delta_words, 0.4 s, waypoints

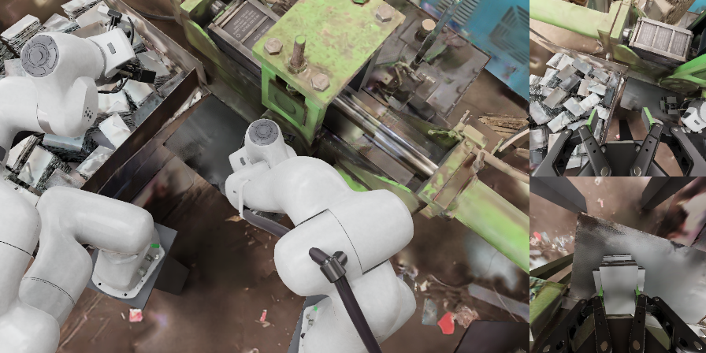R 1 1335 406, 1 100 0, -93 0 36, 56. L -301 990 558, 19 88 43, 94 -3 -35, 88. Camera 1379, 0 96 29, 100 0 0

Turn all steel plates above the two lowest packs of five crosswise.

R right 1 up 1 near 3 tipaway 0 close 41
